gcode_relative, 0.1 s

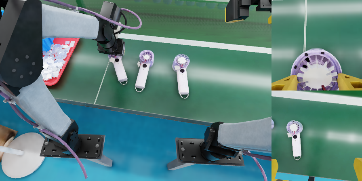R 271 -275 309, 46 0 -89, 0 -100 0, 93. L 394 125 70, 53 1 -85, -9 -99 -7, 45. Camera -90 -3 549, 51 4 -86, 4 -100 -2

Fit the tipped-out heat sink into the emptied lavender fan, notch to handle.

T1 G91 G1 X0.7 Y3.4 Z-8.5 A-0.1 B-1.0 C-0.1 S93.0
T2 G91 G1 X0.5 Y-0.8 Z0.0 A-0.2 B-0.4 C0.0 S57.8
